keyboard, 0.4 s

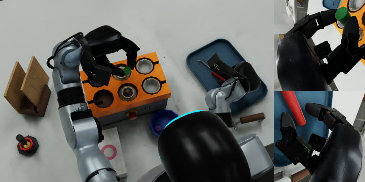R 273 931 486, -27 93 24, 69 1 73, 32, tips 12 66 132, 11 103 132, -36 41 63. L -27 729 407, 44 86 -25, -82 28 -50, 16, tips 5 -77 128, 5 -96 128, -41 -45 60. Camera 950, 0 90 43, 100 0 0

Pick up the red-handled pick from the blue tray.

R> d7 w8 z6 L> a13 r18 s14 x16
